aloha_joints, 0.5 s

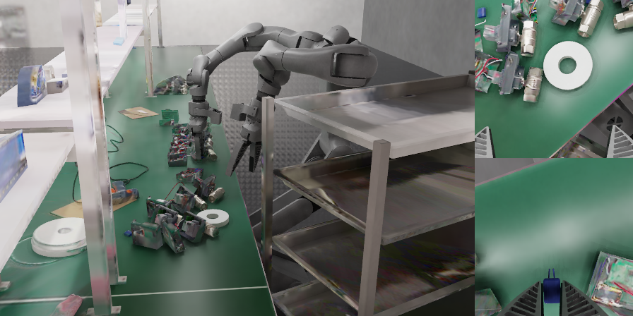R joints 22 -59 -129 -93 -14 37 58, 478 -304 66, 1 -1 -100, 30 95 -1, 18. L joints -58 81 138 -142 -139 70 56, 363 258 209, 30 2 -96, -64 -74 -21, 119. Camera 528 1787 815, -9 -93 -34, -99 10 0
[-1.011, 1.420, 2.407, -2.479, -2.431, 1.220, 0.969, 0.99, 0.389, -1.032, -2.249, -1.629, -0.238, 0.654, 1.015, 0.15]

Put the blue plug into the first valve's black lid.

[-1.011, 1.420, 2.407, -2.479, -2.431, 1.220, 0.969, 0.99, 0.371, -0.977, -2.236, -1.557, -0.159, 0.650, 1.035, 0.03]
